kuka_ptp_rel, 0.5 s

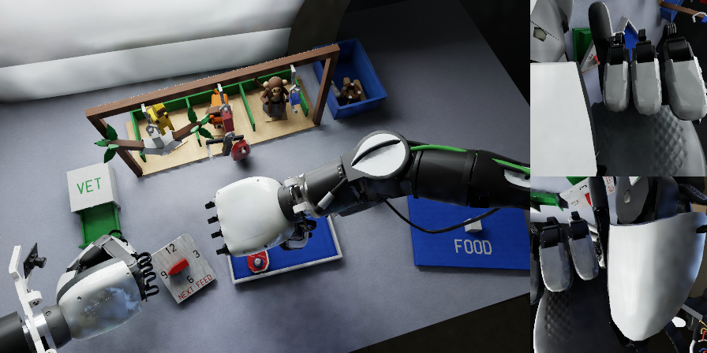R joints -26 -75 65 -102 32 9, 343 6 66, -25 4 -97, -14 -99 0, 42, tips 22 108 81, 26 43 89, 23 74 8, 41 72 -2, 58 70 -13. L joints 76 -48 58 36 -59 104, 374 236 66, 41 4 -91, 8 -100 -1, 26, tips 35 -98 69, 36 -51 76, 15 -76 6, 30 -74 -6, 46 -72 -18. Camera 225 27 636, 36 -7 -93, -20 -98 0

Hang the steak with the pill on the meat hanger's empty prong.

R: PTP_REL {A1 0.17, A2 -0.24, A3 0.14, A4 -0.39, A5 -0.04, A6 0.19}
R: GRIP(40.5)
L: PTP_REL {A1 6.72, A2 -2.67, A3 2.46, A4 -5.98, A5 -5.27, A6 8.40}
L: GRIP(31.5)
